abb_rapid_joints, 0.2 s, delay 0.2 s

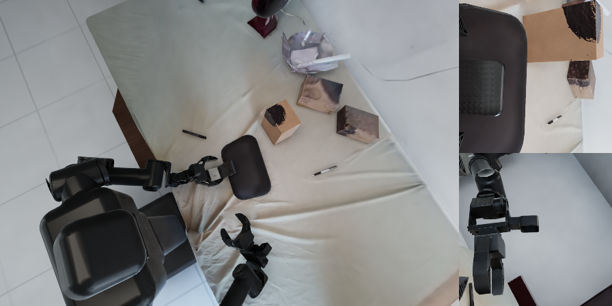R joints -16 -36 46 -68 -61 -7 88, 320 -88 193, -13 96 27, 84 25 -48, 94. L joints 21 25 -23 -121 18 20 22, 409 126 131, 90 -17 -41, -19 -98 -1, 91. Camera 343 -63 1263, 12 20 -97, 87 -49 0
T_ROB_R: MoveAbsJ [-16.3,-36.1,46.2,-68.4,-61.2,-6.8,87.8], vmax, fine, tool0;
T_ROB_R: g_MoveTo 94.2;
T_ROB_L: MoveAbsJ [21.2,24.9,-23.2,-120.8,17.9,19.8,22.0], vmax, fine, tool0;
T_ROB_L: g_MoveTo 91.4;

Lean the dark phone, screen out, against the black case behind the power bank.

T_ROB_R: g_MoveTo 94.4;
T_ROB_L: MoveAbsJ [27.0,27.9,-21.2,-130.3,19.0,22.7,24.1], vmax, fine, tool0;
T_ROB_L: g_MoveTo 90.5;
